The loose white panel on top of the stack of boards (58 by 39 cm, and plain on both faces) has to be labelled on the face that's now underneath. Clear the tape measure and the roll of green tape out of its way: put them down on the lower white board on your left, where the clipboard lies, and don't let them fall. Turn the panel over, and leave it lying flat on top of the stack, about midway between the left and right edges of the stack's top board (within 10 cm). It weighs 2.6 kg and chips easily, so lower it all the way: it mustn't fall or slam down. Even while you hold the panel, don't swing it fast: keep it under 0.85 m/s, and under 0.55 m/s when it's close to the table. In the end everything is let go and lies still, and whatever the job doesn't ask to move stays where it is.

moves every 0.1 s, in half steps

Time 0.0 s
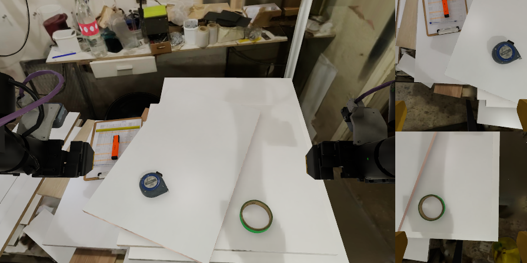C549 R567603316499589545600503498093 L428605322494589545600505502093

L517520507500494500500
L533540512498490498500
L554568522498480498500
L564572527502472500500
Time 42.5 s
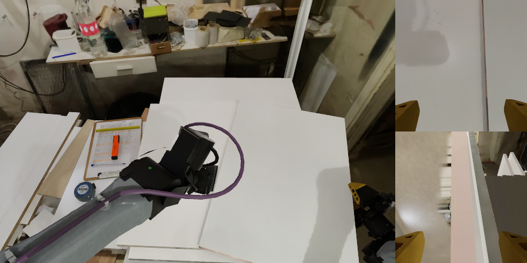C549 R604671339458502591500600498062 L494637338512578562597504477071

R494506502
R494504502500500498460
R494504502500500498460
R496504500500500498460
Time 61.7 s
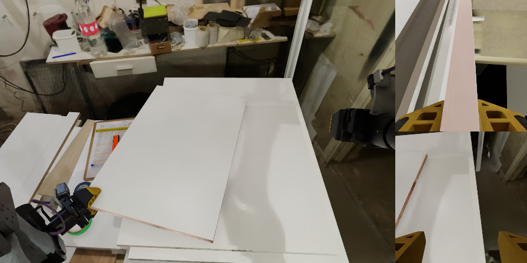C549 R580598339507567574599501490060 L427667340565512575504401513019

L473502508513488515490
L474508506509486511490
L476512504507486510490
L476510504507486510490
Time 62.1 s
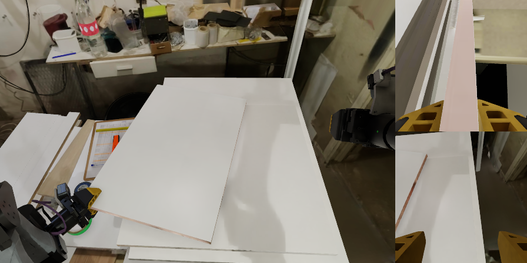C549 R580598339507567574599501490060 L426669341565512575504401512019

L478512502505486508490
L480512501502486506490
L480516499500486504490
L480518499498484504490
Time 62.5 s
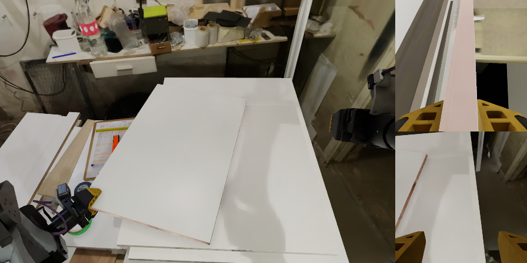C549 R580598339507567574599501490060 L426671341566512575505401511019

L482522497496484502490
L482524497496484502490
L484522497494484502490
L484520495494484502490
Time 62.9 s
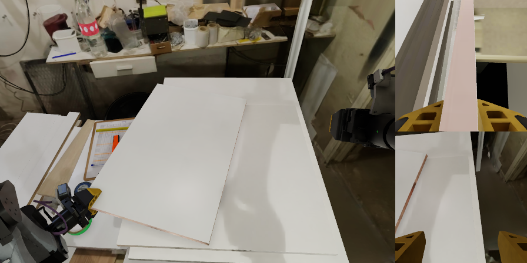C549 R580598339507567574599501490060 L425672341566511574505401511019

L484518495494484502490
L484518495494484502490
L486518495494484502490
L486518495494484502490
L486518495494484502490
L486518495494484502490
L486516497494484502490
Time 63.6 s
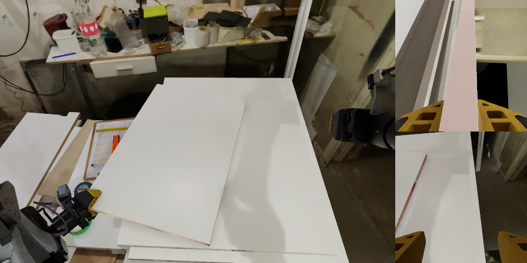C549 R580598339507567574599501490060 L426672340566511575505401511020

L484514501496486502490
L484512505496486502490
L482510507496486502490
L483508509496488502490
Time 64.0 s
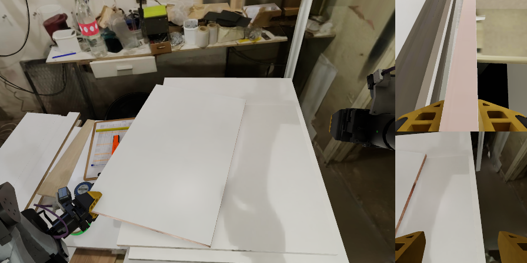C549 R580598339507567574599501490060 L426673339565512575505401512020

L483506509496488502490
L483506511498488502490
L483506509498488502490
L485506509498488502490
L485504511498488502490
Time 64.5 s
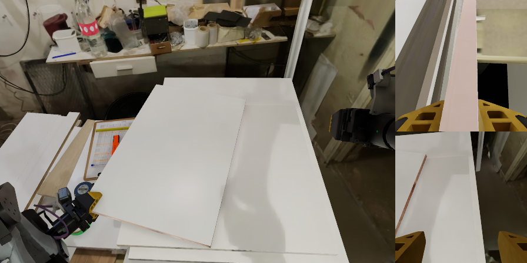C549 R580598339507567574599501490060 L426673339565512575505401512020

L485504511496488500490
L485504511498488500490
L485504511498488502540
L485504511496488502540
L492496505500496500530
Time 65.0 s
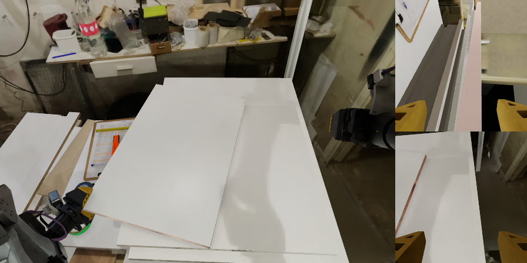C549 R580598339507567574599501490060 L416677343548518586507402516058

L541484491504526494500
L561480486505538490500
L563480483505538490500
L557480482505538490500
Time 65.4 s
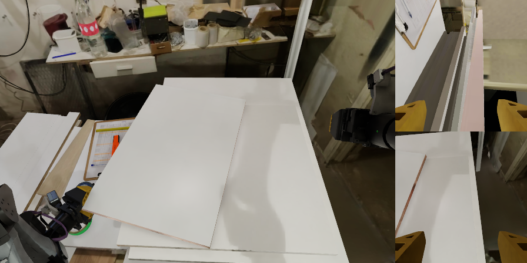C549 R580598339507567574599501490060 L416677344546518587507402517058

L519480489505528490500
L484480497505518490500
L448482508505508492500
L428486509503500490500
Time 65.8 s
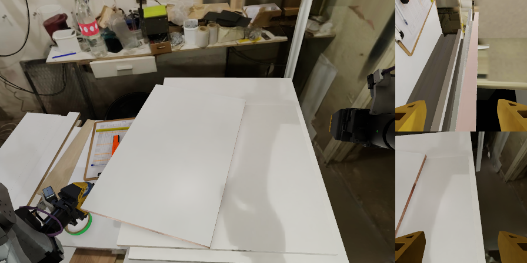C549 R580598339507567574599501490060 L410675347545516588508401514058

L438468508506502502500
L457452511509506511500
L485418515516514531500
L498388522526518550500
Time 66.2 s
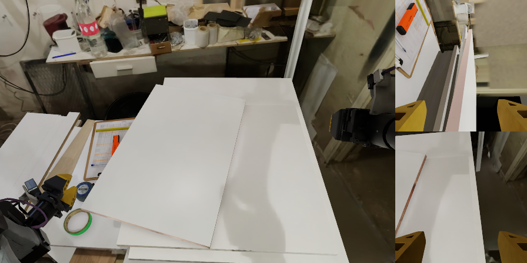C549 R580598339507567574599501490060 L401666351540516590517402509058

L521394539517522563500
L538416555503524568500
L570468579475526566505
L589512592452524562505
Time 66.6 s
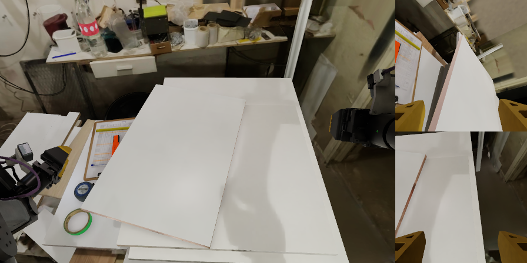C549 R580598339507567574599501490060 L404648364537526589554416502062

L597548593436518559505
L595564587426514559500
L588564584424510562500
L578570585422508564500
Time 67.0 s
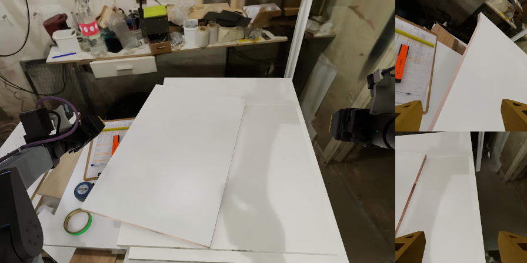C549 R580598339507567574599501490060 L419646386525558577580443517065

L574602577420506558505
L571624563420504554505
L548644527434502535500
L530652496451502518500
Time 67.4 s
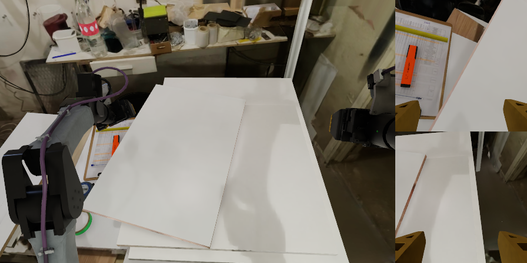C549 R580598339507567574599501490060 L431656401506581559593473527069

L510640473464502503500
L497618480478502498500
L503588486485504493500
L507572489489506491500
